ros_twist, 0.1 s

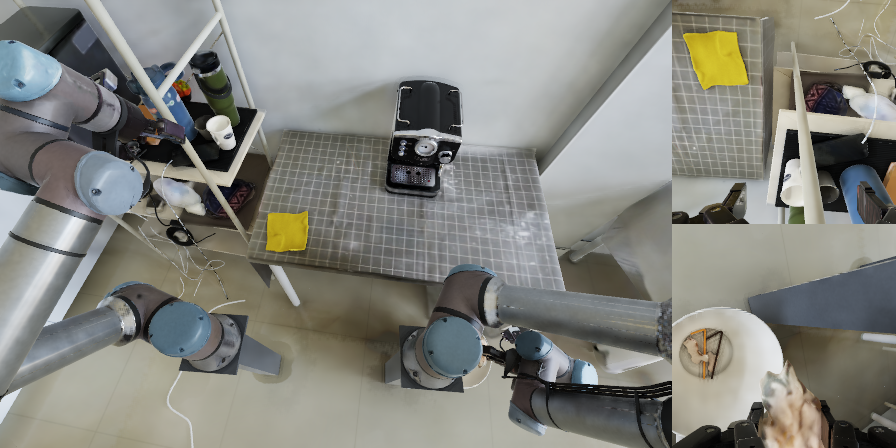R 48 -532 -195, 25 43 -87, 28 83 49, 46. L 377 361 434, 49 -1 -87, 1 100 0, 88. Camera -107 -86 930, 49 6 -87, 7 -100 -4

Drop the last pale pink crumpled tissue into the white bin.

right_twist: {linear: {x: 0.017, y: 0.036, z: -0.202}, angular: {x: 0.00, y: 0.00, z: 0.00}}
right_gripper: {position: 0.007}
left_twist: {linear: {x: 0.000, y: 0.000, z: 0.000}, angular: {x: 0.00, y: 0.00, z: 0.00}}
left_gripper: {position: 0.088}
